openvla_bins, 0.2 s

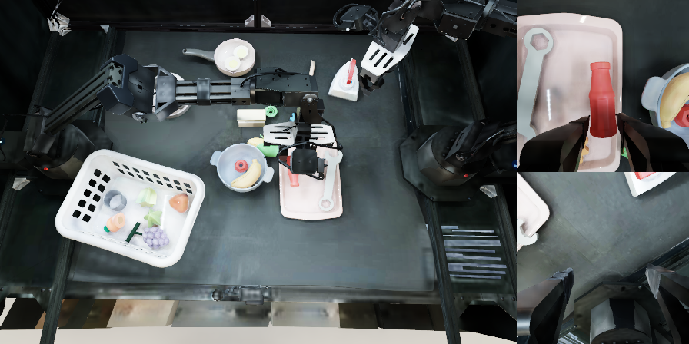R 260 -202 734, 0 36 93, 65 -71 27, 62. L 82 -28 779, -5 57 82, -100 -1 -6, 26. Camera 784, 0 -35 -94

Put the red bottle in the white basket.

128 128 128 128 128 128 255 126 122 108 131 130 129 0
